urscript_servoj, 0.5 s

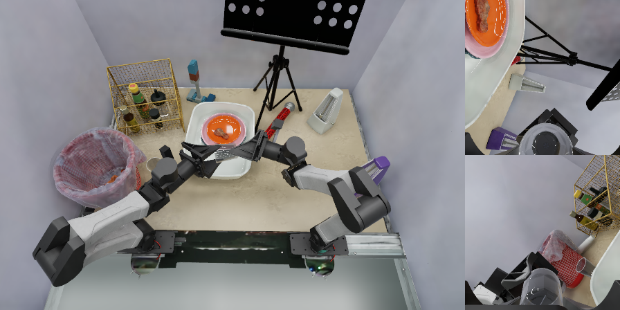R joints 29 87 32 66 -44 69, 246 0 233, 27 95 14, 50 -2 -87, 49. L joints -41 55 22 26 -1 -104, 238 46 229, 76 -64 -13, 25 10 96, 58. Camera -169 -5 954, 49 1 -87, 1 -100 0
servoj([0.5055, 1.5246, 0.5621, 1.1512, -0.7744, 1.1974]) # right
rq_move(85) # right
servoj([-0.7147, 0.9577, 0.3753, 0.4556, -0.0163, -1.8140]) # left
rq_move(55) # left

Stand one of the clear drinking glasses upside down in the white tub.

servoj([0.5055, 1.5336, 0.5653, 1.1589, -0.7767, 1.1995]) # right
rq_move(229) # right
servoj([-0.7135, 0.9577, 0.3742, 0.4556, -0.0193, -1.8136]) # left
rq_move(0) # left
